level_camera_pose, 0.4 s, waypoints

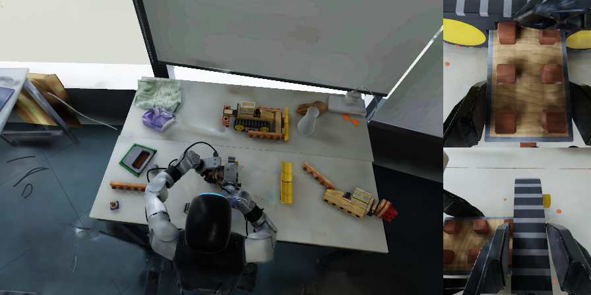R 41 1041 494, 7 52 85, 100 0 -8, 30. L -21 1081 497, 62 78 -5, -6 -2 -100, 63. Camera 1107, 0 86 51, 100 0 0
R510760374507552585600500492030 L495770374562578495494498400063

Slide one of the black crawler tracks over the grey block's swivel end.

R505760374506553585600499493000 L495770374562578494493497400023
